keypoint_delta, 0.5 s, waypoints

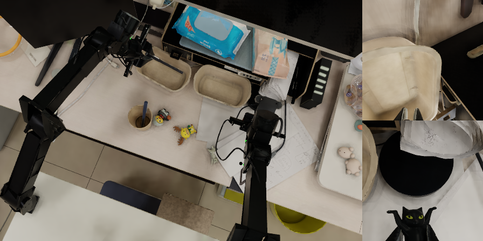R 244 980 237, 23 77 60, 94 -1 -35, 21. L -93 961 438, 49 85 18, 45 -42 79, 9. Camera 1044, 0 97 23, 100 0 0

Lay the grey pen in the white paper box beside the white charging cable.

R501495500518497498478498513 L502550503499503486508494500
